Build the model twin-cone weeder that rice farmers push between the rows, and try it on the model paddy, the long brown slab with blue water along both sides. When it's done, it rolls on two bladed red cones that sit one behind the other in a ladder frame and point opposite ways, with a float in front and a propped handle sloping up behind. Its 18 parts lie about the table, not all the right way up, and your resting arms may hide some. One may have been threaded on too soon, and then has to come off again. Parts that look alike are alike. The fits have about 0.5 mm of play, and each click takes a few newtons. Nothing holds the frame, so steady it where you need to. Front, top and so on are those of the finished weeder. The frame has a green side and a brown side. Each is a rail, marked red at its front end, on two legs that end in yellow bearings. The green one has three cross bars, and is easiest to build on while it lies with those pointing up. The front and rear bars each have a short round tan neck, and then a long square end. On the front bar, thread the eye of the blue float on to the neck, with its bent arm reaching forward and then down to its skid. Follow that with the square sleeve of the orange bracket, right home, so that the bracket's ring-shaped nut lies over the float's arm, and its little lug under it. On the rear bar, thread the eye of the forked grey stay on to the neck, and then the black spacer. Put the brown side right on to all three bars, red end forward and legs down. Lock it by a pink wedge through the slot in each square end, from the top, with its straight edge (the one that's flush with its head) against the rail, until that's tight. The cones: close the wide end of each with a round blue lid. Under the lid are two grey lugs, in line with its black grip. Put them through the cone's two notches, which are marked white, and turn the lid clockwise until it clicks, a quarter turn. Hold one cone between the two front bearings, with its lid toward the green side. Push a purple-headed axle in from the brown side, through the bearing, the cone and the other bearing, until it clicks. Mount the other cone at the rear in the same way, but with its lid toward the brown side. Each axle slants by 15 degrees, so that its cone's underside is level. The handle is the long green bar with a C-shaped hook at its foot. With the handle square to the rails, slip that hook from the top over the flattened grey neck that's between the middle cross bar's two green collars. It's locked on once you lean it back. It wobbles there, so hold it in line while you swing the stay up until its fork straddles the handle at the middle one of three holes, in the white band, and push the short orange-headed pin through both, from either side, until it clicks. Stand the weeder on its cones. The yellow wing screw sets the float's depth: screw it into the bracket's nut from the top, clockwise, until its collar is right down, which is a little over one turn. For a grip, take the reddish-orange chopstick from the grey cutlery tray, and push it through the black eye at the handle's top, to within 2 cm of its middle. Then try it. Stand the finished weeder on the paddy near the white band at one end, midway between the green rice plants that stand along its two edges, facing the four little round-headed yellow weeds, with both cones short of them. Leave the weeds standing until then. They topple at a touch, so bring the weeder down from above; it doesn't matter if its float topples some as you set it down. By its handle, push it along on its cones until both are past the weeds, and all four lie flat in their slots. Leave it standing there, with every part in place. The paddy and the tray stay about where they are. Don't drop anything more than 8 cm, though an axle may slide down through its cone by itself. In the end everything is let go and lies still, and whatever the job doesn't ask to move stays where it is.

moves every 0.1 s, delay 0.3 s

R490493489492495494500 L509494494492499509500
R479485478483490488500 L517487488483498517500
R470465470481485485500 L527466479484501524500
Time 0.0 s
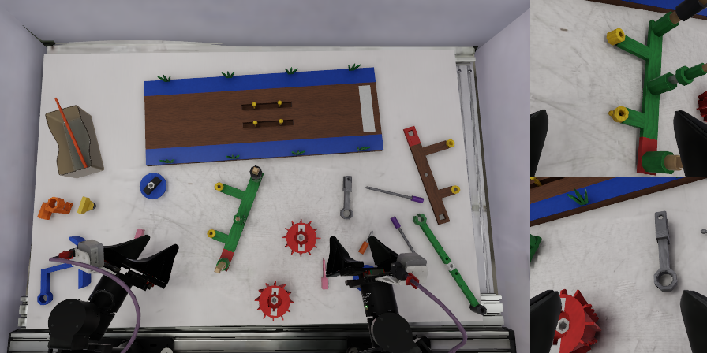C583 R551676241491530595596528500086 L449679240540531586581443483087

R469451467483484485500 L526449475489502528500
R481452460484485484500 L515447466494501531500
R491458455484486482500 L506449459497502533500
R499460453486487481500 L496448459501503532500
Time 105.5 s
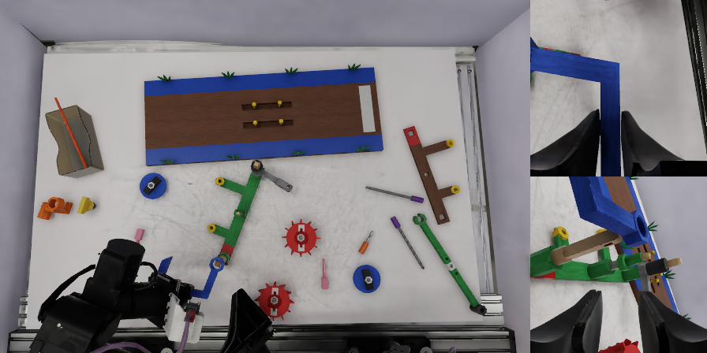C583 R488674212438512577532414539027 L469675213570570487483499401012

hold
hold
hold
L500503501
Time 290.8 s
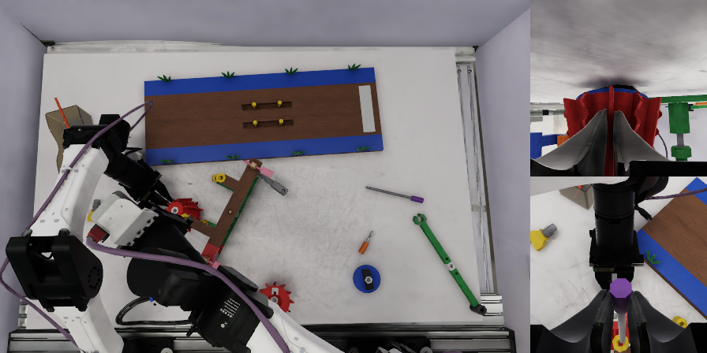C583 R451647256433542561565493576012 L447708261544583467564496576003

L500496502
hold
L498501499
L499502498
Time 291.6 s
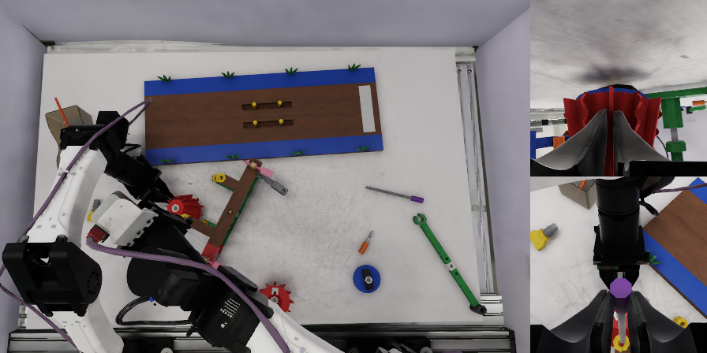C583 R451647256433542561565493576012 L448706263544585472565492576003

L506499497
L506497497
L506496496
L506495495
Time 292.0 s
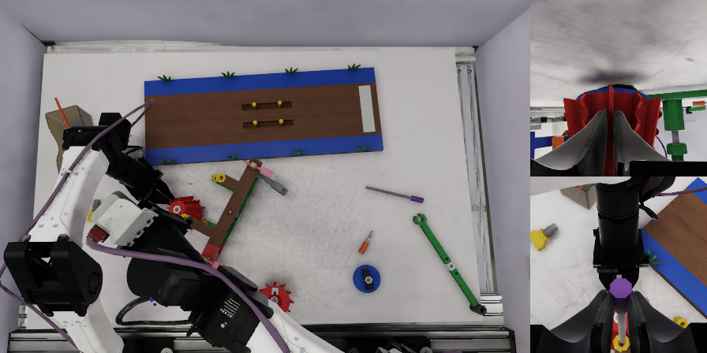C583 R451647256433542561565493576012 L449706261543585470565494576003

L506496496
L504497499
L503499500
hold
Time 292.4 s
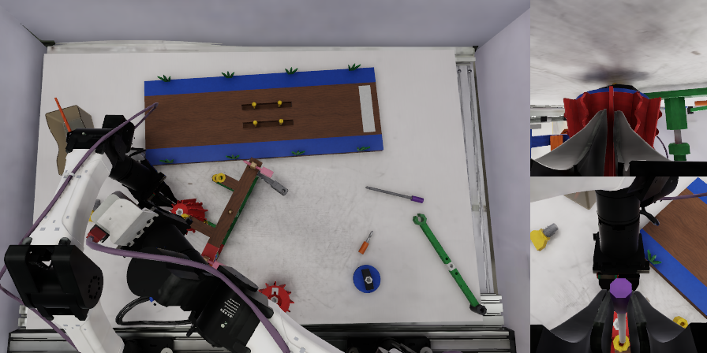C583 R451647256433542561565493576012 L451705260543585470565494576003

hold
hold
hold
hold
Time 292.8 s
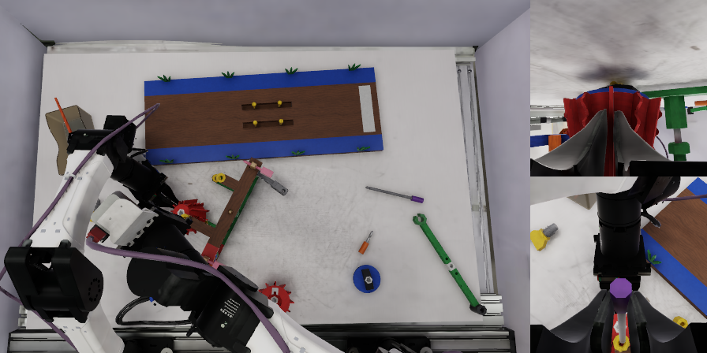C583 R451647256433542561565493576012 L451705260543585470565494576003

L501498501
L499498501
L498498501
L498498501
L498498501
L498498501
L498498501
L498498501
L498498501
L499498501
hold
L502497499
L504496498
L506496496
L507495495
L509496493
L510498491
L509500491
L507502494
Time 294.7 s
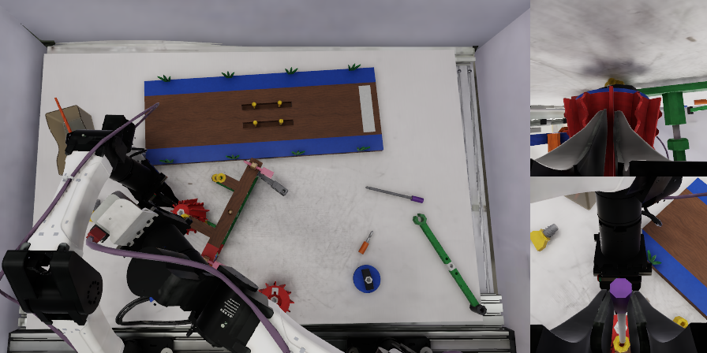C583 R451646256433542561565493576012 L452703260543586472565492576003

L505504496
L504504496
L505504496
L505504496
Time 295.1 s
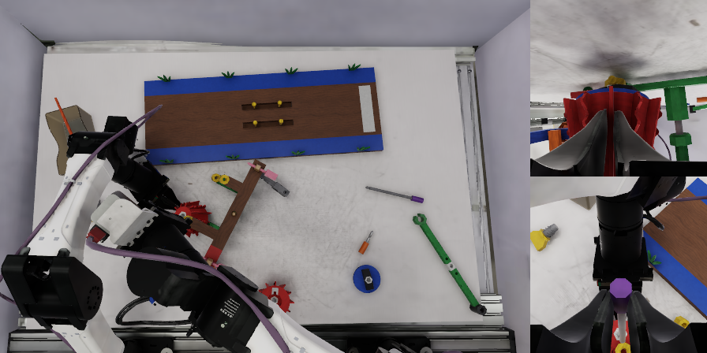C583 R451646256433542561565493576012 L453702259542586472565493575003

L504503498
L504502499
L503501501
L501500500
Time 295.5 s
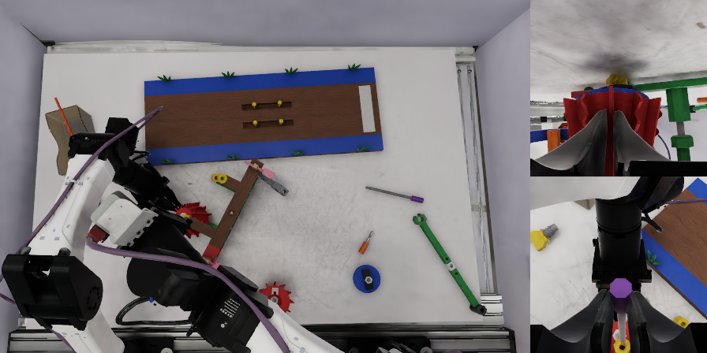C583 R451646256433542561565493576012 L453703258542586471565494576003

hold
hold
hold
L501500499
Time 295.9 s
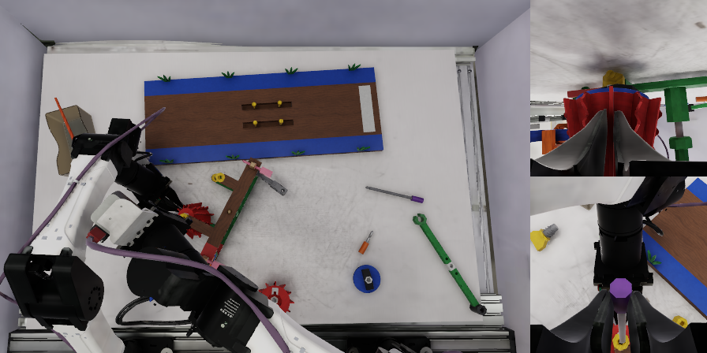C583 R451646256433542561565493576012 L454703258543585471565493576003

L503499497
L506498495
L506498495
L505498497
L502499500
hold
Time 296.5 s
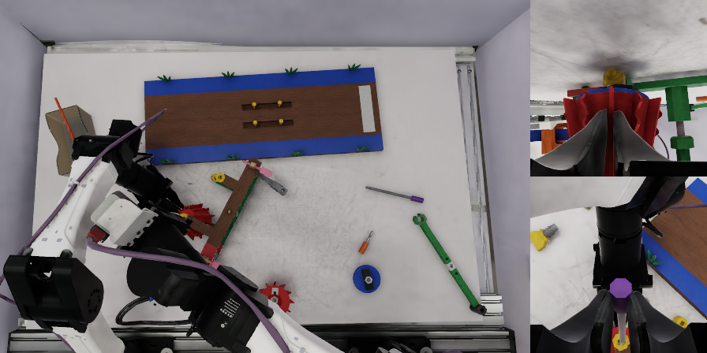C583 R451646256433542561565493576012 L455703257543585471565494576003

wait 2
R499502500
R498504500501500501490
R498508500
R499511499
R501510498499500500490
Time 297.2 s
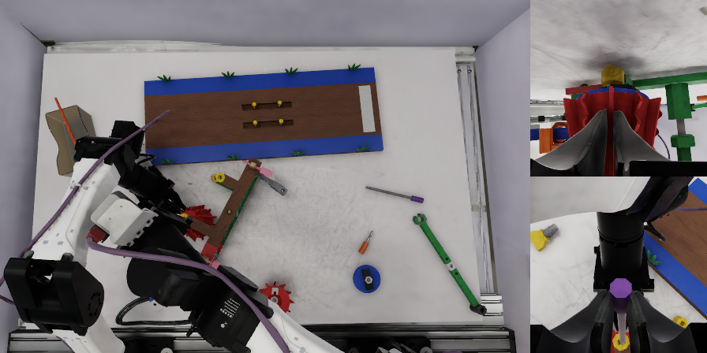C583 R451646256433542561565493576012 L456703256543586471565493576003

R501502499
R501496499
R501495498
R501496498
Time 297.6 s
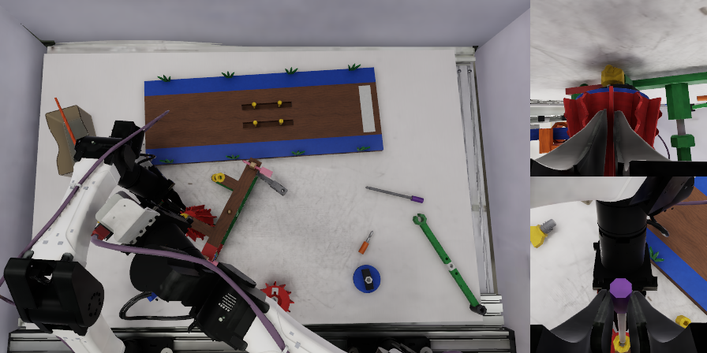C583 R451651256433543561565493576012 L456703256543586471565493576003

R501496498
R501496498
R501496498
R501496498
R501497498
R501496498
R501496498
R501494499
R501494499
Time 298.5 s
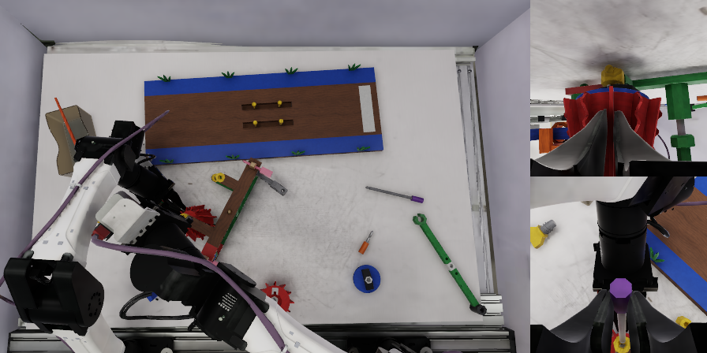C583 R450651256433543561565493576012 L456703256543586471565493576003

R500495499
R500497499
hold
hold
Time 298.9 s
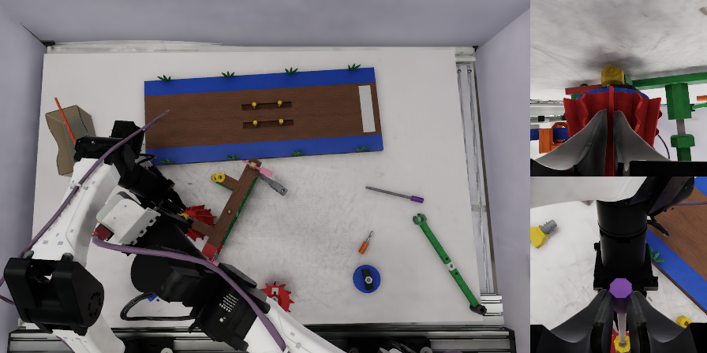C583 R451650256433542561565493576012 L456703256543586471565493576003

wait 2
R501503501
R503505502500501499490
R503505502
R503503502
R503500503
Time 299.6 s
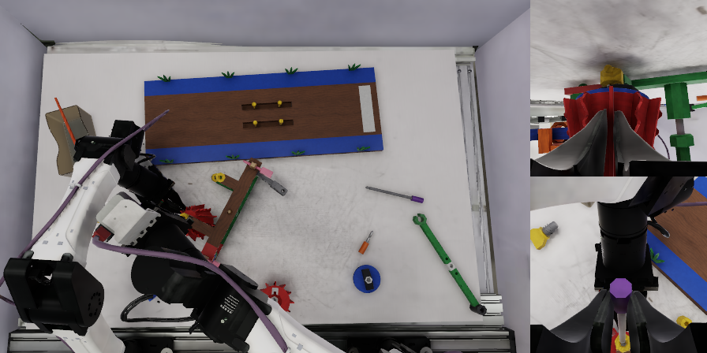C583 R451650256433542561565493576012 L456702257543586471565493576003

R503500503
R502500503
R502500503
R502499503
R502499502
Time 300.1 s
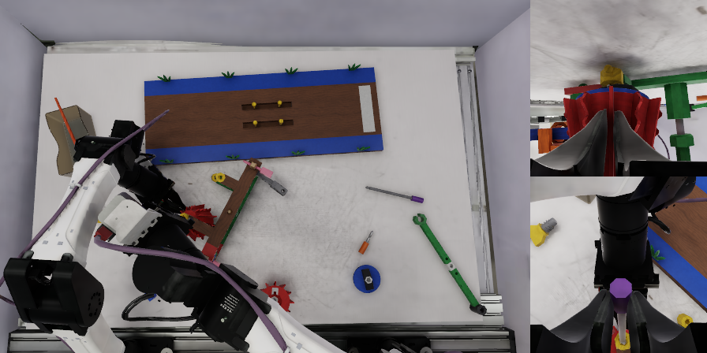C583 R451651256433543561565493576012 L456702257543586471565493576003

hold
R501501501
R501502501501500500490
R501503501
R501504500
R501504500
R501505499
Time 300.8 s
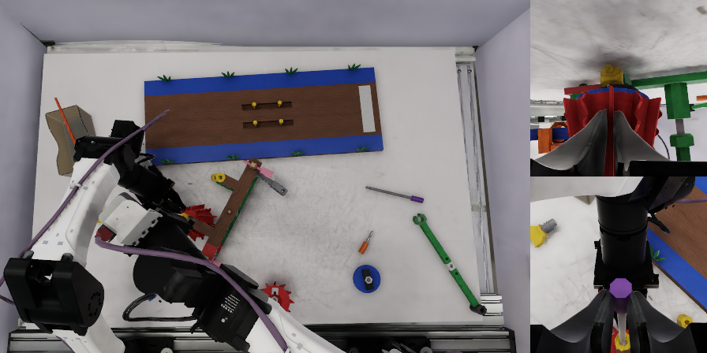C583 R451652256433543561565493576012 L456702257543586471565493576003

R501505499
R500504499
R499503500
R499502500
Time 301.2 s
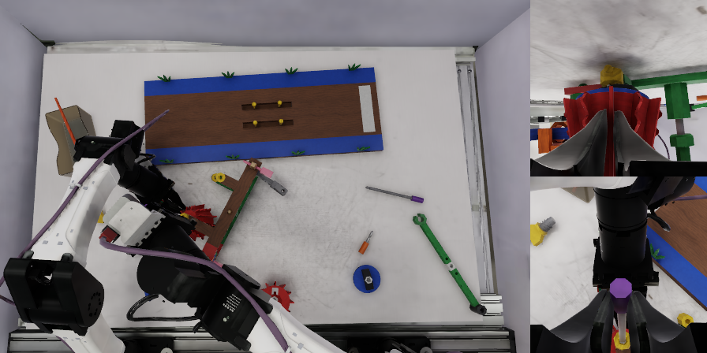C583 R452653255433542561565493576012 L456702257543586471565493576003

hold
R499502500
R499502500
R499502500
R499502500
R499502500
R499502499
R499502500
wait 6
R499504500
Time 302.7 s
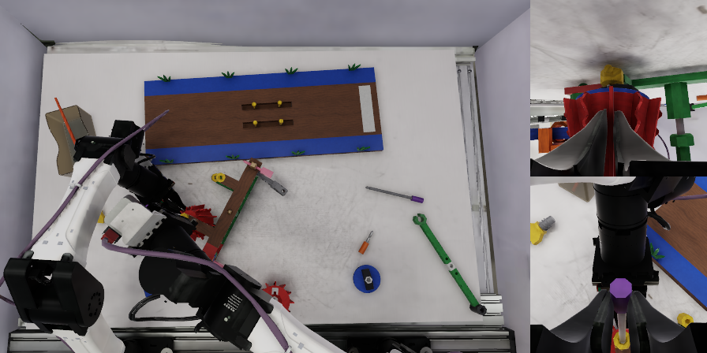C583 R452653255433542561565493576012 L456702257543586471565493576003

R500507500500500501490
R500509500
R501510499
R501505499
R501502499501501503490
R502505499
R501505499
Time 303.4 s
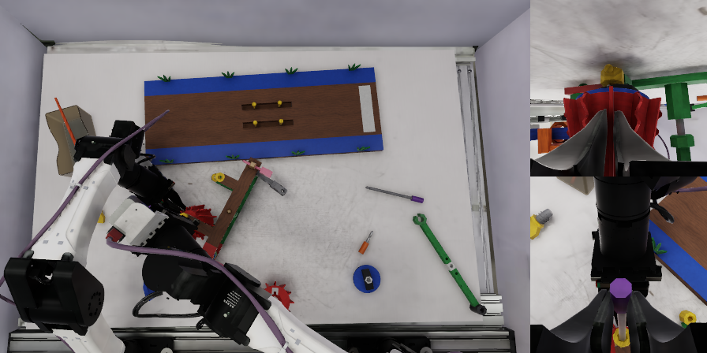C583 R452657255433543561564492576012 L456703257543586471565493576003

R502508500
R502510500
R503513500
R504516498
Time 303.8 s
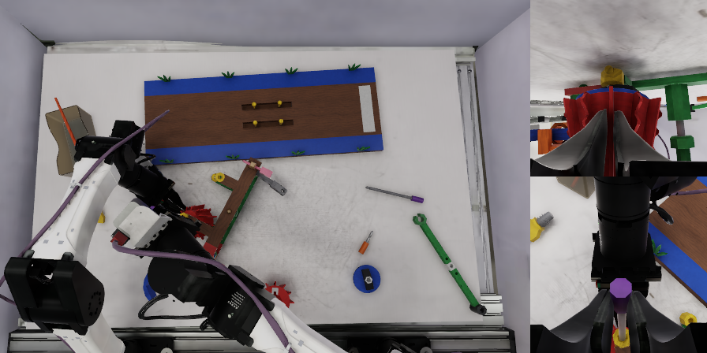C583 R452657255432540562565493576012 L456703257543586471565493576003

R503516498
R504519498497500498490
R504522498497501497490
R505525497497501497490
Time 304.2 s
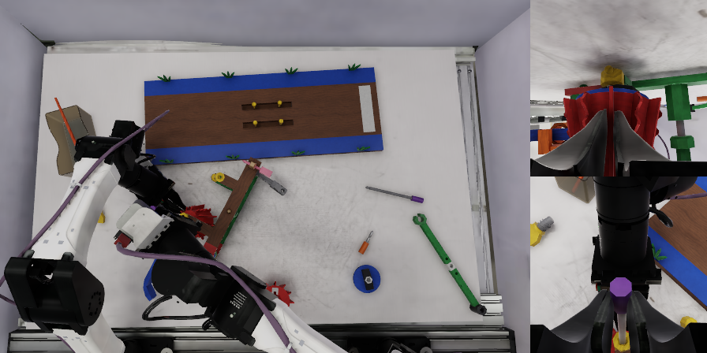C583 R453657255431537562565493576012 L456703257543586471565493576003

R505527497496501496490
R505527497495501495490
R506530497495501494490
R506533496495501494490
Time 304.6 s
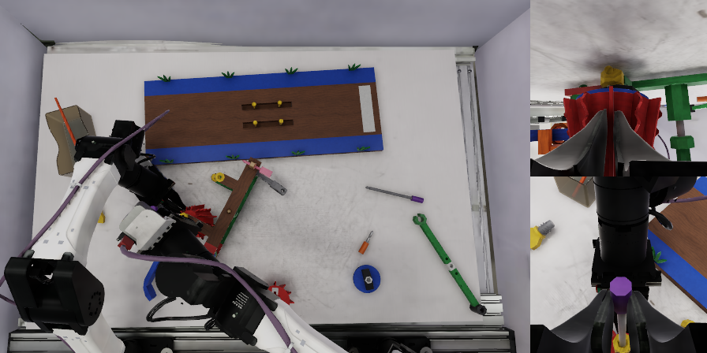C583 R453657255430534563565493576012 L456703257543586471565493576003

R507536496494500494490
R508539496494500493490
R508539496493500492490
R508542495493501492490
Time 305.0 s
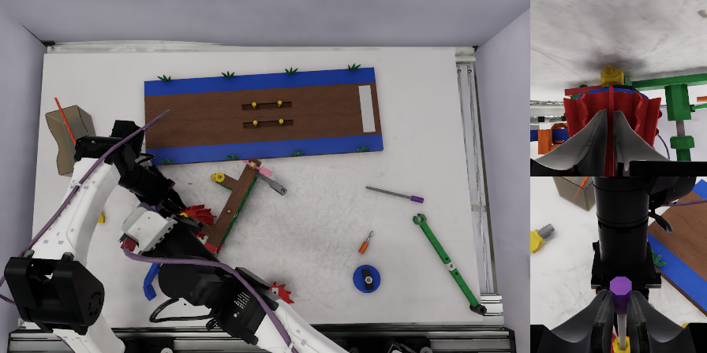C583 R453657255430532563565493576012 L456703257543586471565493576003

R509545495492501491490
R510548495492501491490
R510550494491500490490
R510550494491500489490
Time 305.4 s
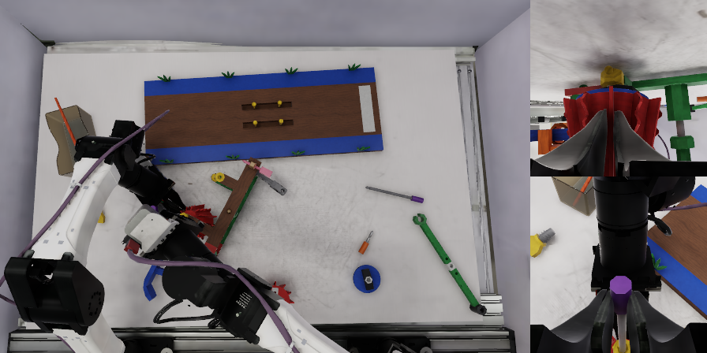C583 R453657255429529564565494576012 L456703257543586471565493576003

R511553493490501488490
R512556493489501488490
R513559493489501487490
R513562492489501487490
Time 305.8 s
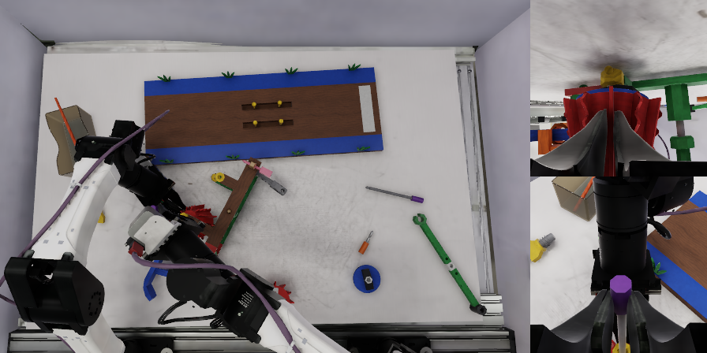C583 R453657255428527564565494575012 L456703257543586471565493576003

R513562493488501486490
R513565492488501485490
R514568492487501485490
R515571492487501484490
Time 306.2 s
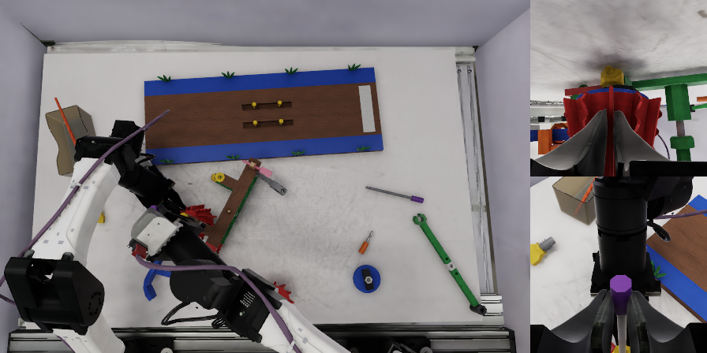C583 R453657255428524565566494575012 L456703257543586471565493576003

R514571491486500484490
R514570491486500483490
R514570491485501482490
R515571491485501482490
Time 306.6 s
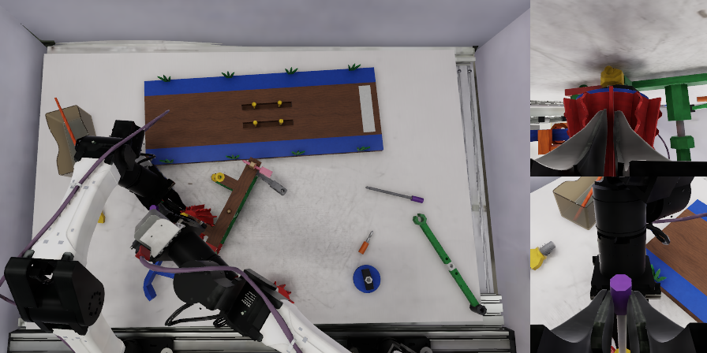C583 R453657255427521565566494575012 L456703257543586471565493576003

R515571491485501482490
R514570491485501482490
R515571491485501482490
R515570491485501482490
R514570491485500482490
R514570491485501482490
R514570491485501482490
R514570491485501482490
R514570491485501482490
R500500500500500500490
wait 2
R500503500
R499499500
R499496500498500498490
R497491500
R496485500
R494480501499500500490
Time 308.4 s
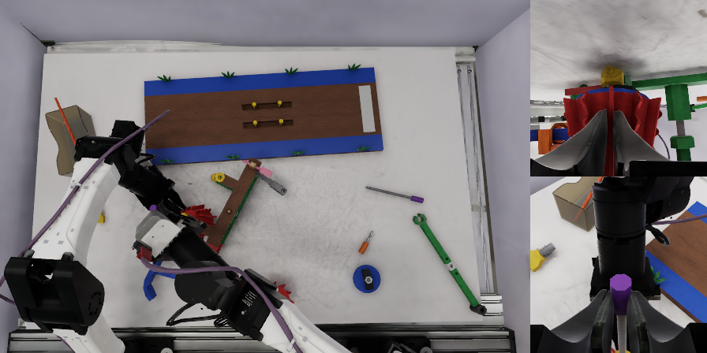C583 R453657255427520566566494575012 L456703257543586471565493576003

R493475503 L499503503
R493477504 L498504504503501501498
R493479505502500504490 L497505506504501502498
R493480505503500505490 L496506506504501502498
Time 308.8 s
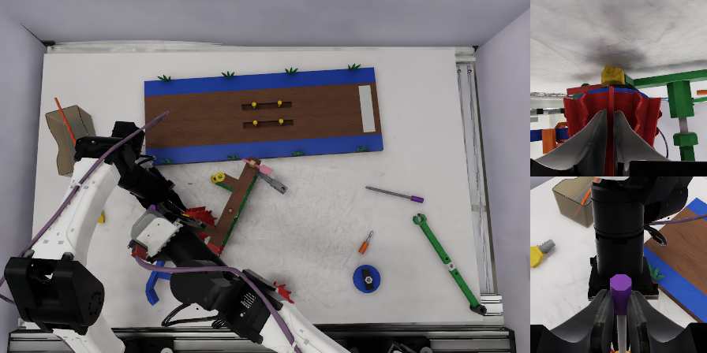C583 R453655255428525565566493575012 L457701255545583468564494577003

R493480505503500506490 L497506506504501502498
R492480505503500506490 L497506506504501502498
R492480505503500506490 L497505505503501502498
R492479505503500506490 L497504504503501502498
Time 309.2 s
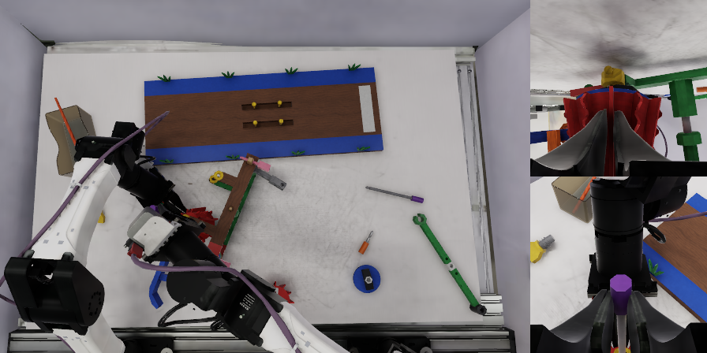C583 R453655255428527565565493575012 L457701255545583469564494577003

R494479504503500506490 L498504503
R496480503503500506490 L499502502
R499496500 L500499498
R504516497497500496490 L500499497
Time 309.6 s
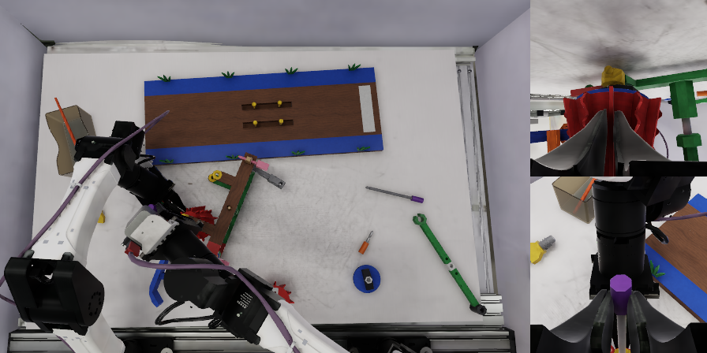C583 R451651256427523565565494575012 L456703257543586472565493576003

R505522496496500494490 L500499497
R506522497496501493490 L501499497
R505522497496500494490 L501499497
R505517498497501495490 L500499497
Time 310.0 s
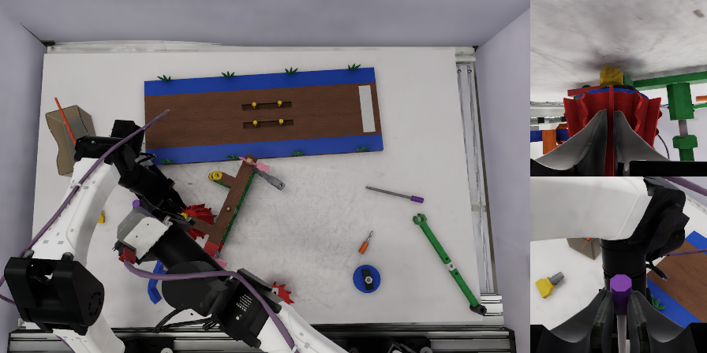C583 R450645257426515566566496575012 L456703257543586472565492576003

R504510499498501497490 L500499498
R502503499 L500499498
R501498500 L501499497
R501496501 L500499497
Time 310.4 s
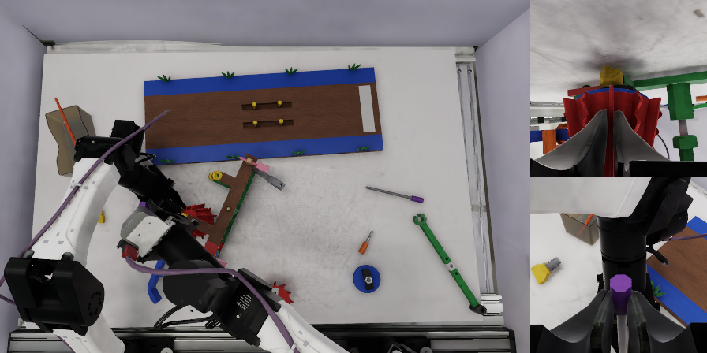C583 R451651256427521565565494575012 L456703257543586472565492576003

R501496501 L500499498
R501496501 L500499498
R501496501 L500499498
R500496500 L501499498
R500496500
R500496500
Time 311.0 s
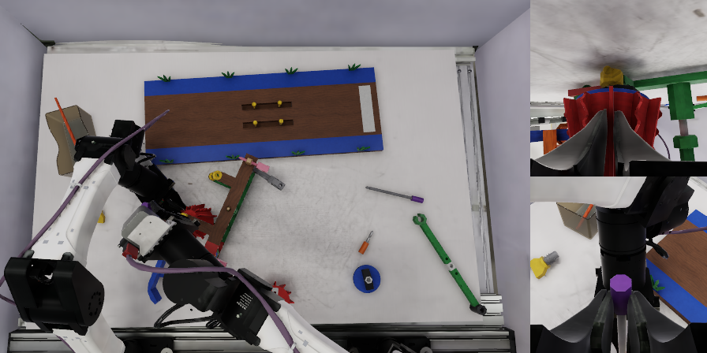C583 R451651256427522565566494575012 L456703257543586472565492576003

R500497500
R500497500
R500497500
R500497500
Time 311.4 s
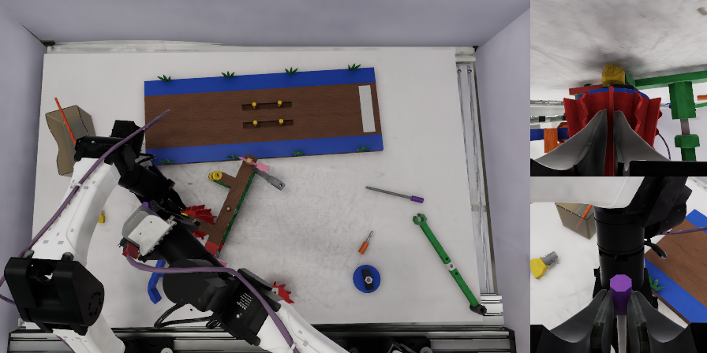C583 R451651256428522565566494575012 L456703257543585471565493576003

R500498499499498498490
R501500498497496495490
R499496498496495494490
R496489496496493494490
R496489498498494496490
R497497499498496496490
R499507501498497495490
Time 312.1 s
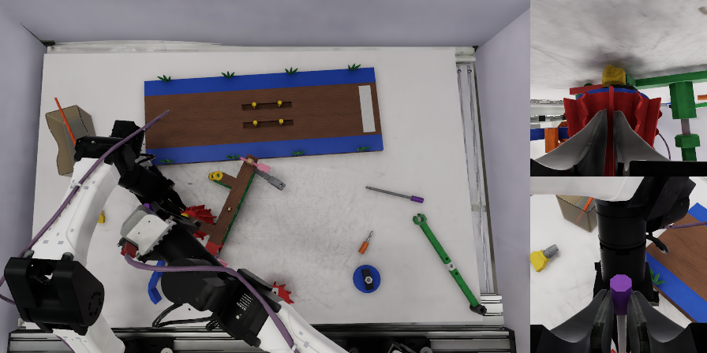C583 R451650255427525563564494576012 L456703256543585471565493576003

R500508502498498495490
R499504503499498497490
R498502503500498498490
R498503504
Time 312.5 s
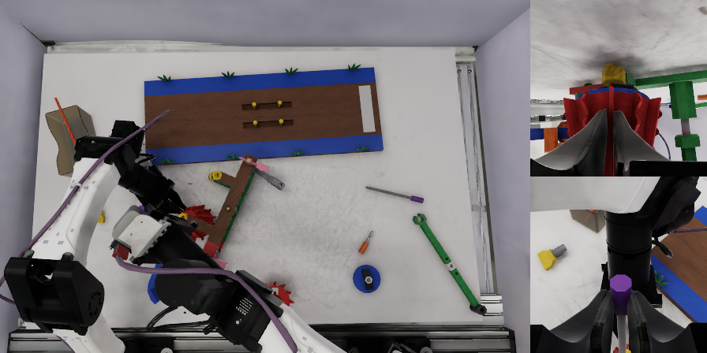C583 R451648254426528561563494578012 L456703256543585471565493576003

R498506503
R498508502
R497509501
R497509501
